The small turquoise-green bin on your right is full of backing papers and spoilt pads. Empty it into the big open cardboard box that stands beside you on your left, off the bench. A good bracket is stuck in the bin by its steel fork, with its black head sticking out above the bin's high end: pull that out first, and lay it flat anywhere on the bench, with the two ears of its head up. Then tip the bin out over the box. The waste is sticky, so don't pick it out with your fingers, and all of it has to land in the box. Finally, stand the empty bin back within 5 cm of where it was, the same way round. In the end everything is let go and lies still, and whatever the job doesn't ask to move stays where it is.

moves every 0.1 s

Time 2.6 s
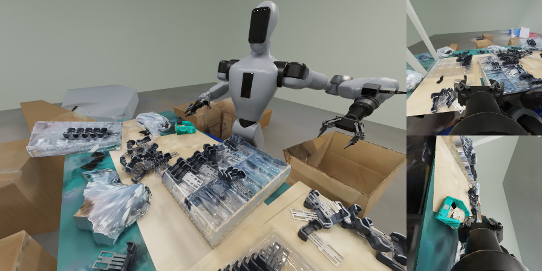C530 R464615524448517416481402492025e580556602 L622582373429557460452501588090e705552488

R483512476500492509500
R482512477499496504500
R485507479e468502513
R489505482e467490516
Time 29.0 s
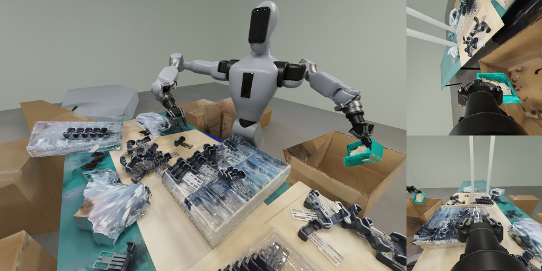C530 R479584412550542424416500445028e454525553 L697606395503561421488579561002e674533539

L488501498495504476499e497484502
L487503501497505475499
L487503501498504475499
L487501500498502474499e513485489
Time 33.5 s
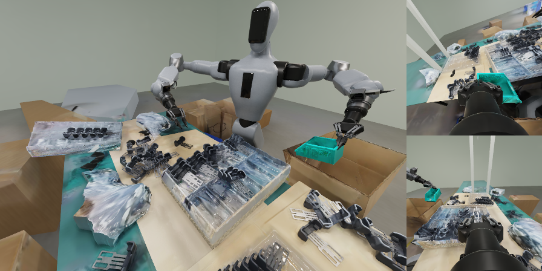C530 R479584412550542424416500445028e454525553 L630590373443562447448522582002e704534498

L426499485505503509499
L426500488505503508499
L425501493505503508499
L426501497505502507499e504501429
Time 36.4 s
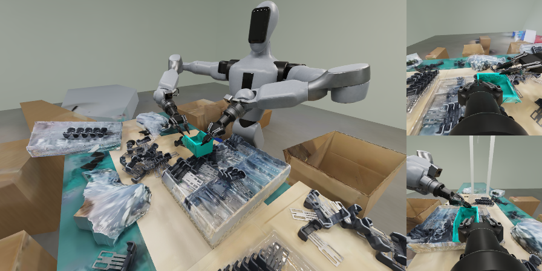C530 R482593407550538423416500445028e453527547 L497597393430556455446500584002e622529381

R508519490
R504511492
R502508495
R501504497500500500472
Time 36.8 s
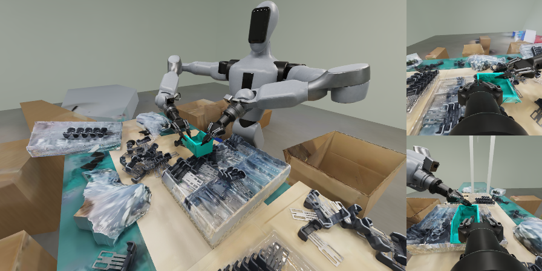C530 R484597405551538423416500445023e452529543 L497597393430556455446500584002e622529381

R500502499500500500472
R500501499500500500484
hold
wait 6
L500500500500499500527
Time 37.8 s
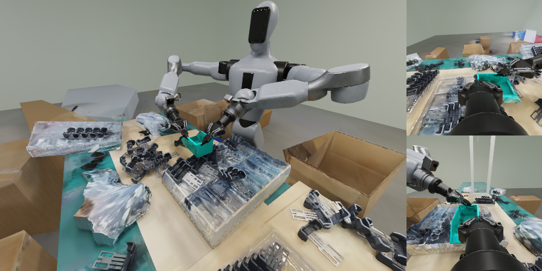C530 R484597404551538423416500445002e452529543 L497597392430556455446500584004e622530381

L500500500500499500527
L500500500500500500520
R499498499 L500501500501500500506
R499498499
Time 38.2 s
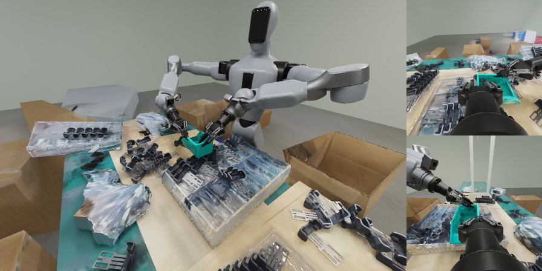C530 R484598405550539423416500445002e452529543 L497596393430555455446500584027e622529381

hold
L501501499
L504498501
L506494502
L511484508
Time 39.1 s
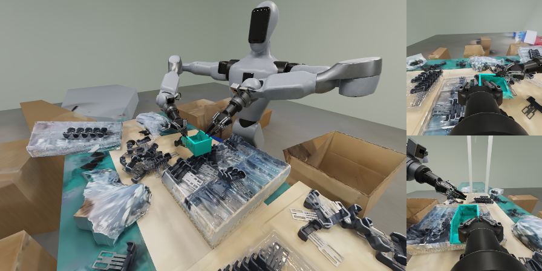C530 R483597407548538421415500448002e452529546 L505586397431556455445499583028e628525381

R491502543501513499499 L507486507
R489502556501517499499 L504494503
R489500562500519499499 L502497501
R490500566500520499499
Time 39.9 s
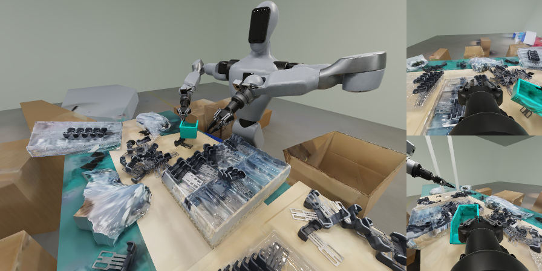C530 R468599458493540408400501508002e498537606 L506582398430555455445499583028e630521382

R492511564501525499499 L500501503
R494513563500526499499 L500501502
R495516563501526499499
R495519563501527498499
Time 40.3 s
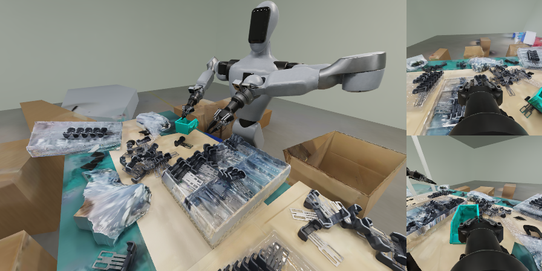C530 R463605485459541418411501545002e531532616 L506582398430556455445499584028e630521382

R495520563500528499499e576496501
R496521563501529499499e575503495 Le497493501
R494520562500530499499 Le497492501
R496519557499528499499
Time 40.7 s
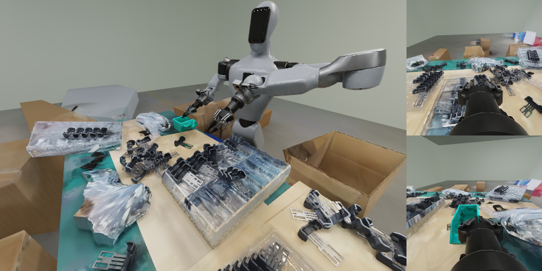C530 R459614512429542443438500578002e558533614 L506582398430556455445499584028e629519382

R497522556500527499499
R500526545500525499499
R504529534500523499499
R508530521499518500499e506530495
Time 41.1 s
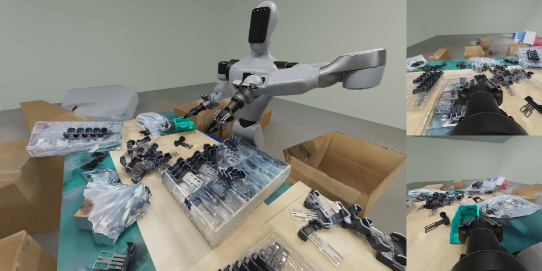C530 R459624530414542472469500595002e572542610 L506583399430556455445499584028e629519382

R509530514499515500499e495529498
R508525505499509499499
R504517500499504499499
R501509501e483504506
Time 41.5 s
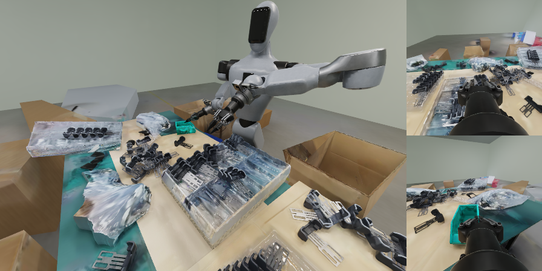C530 R461633533411542482480501598002e570550609 L506583399430556455445499584028e629519382

R501505501e478498509 Le498494501
R502503499 Le498494501
R503502500
R503502500
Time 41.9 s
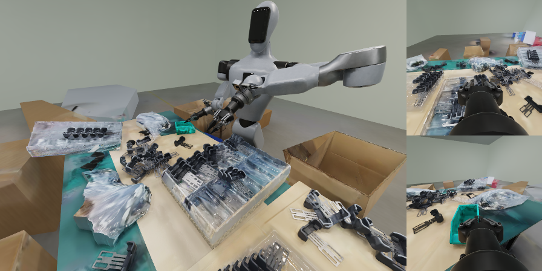C530 R460633533411542482480501598002e565550611 L506583399430556455445499584028e629517382

R503502500
R502502500
R502502500
R502502500
R502502500
R502502500
R502502500
R502501500
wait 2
R501501500500500500527
R501501500500500500527
R500500501500500500520
R499498500500500501505
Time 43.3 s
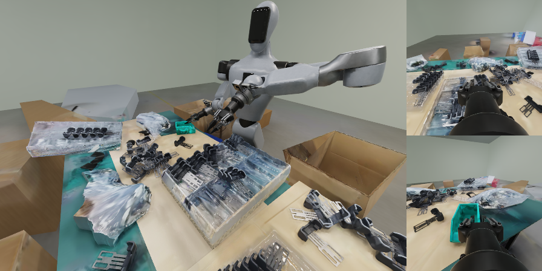C530 R461634533411543482480501598028e565550611 L506583399430556455445499584028e629517382

R499498500
R499498501
R498498501
R500492501
R501487501
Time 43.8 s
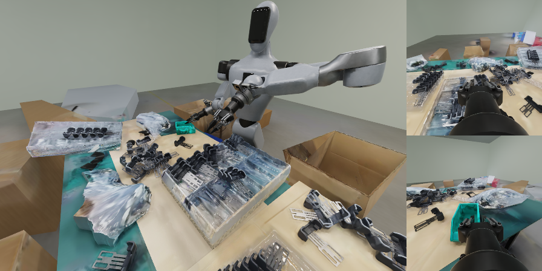C530 R462634533412543482480501598028e566549611 L506583399430556455445499584028e629517382

R504475502
R506466502e496464505
R505470501e492468506
R503479499
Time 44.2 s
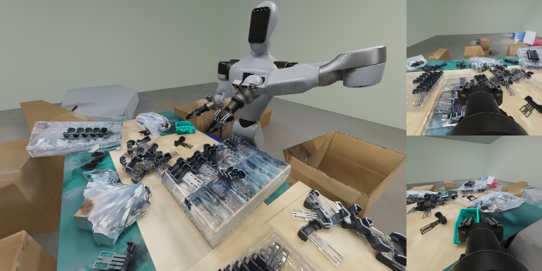C530 R465623533411543482480500598028e565538612 L506583399430556455445499584028e629517382

R501488500
R499494500
R498497500
R498497500
R498497500
R498497501
R498497501
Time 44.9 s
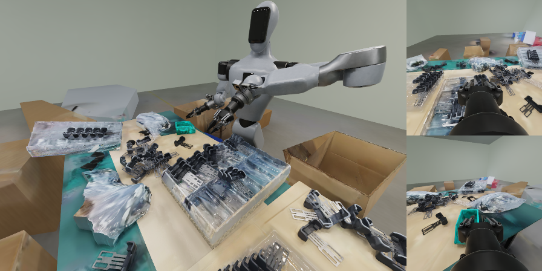C530 R465622533411543482480501598028e565536613 L506583399430556455445499584028e629517382

R498497500
R499498500
R499498500
R499498500
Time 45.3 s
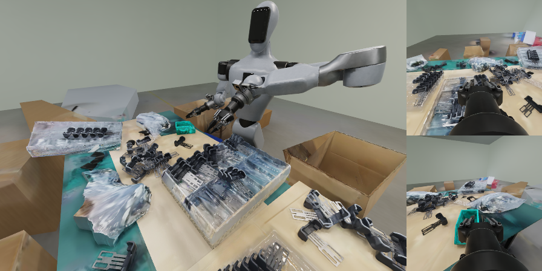C530 R465622533411542482480501598028e565536613 L506583399430556455445499584028e629517382

R499498500
R499498500
hold
hold
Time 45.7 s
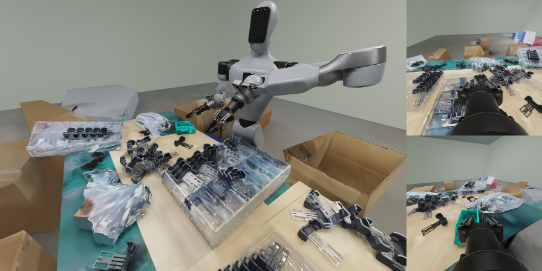C530 R465621533411542482480501598028e565536612 L506583399430556455445499584028e629517382

hold
hold
hold
hold
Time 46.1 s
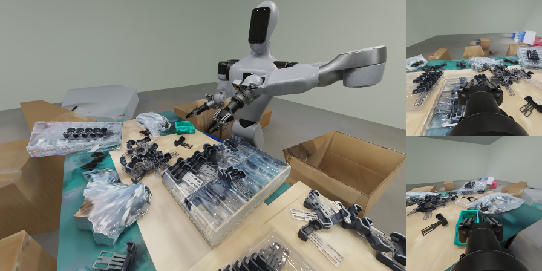C530 R465621533411542482480501598028e565536612 L506583399430556455445499584028e629517382

done
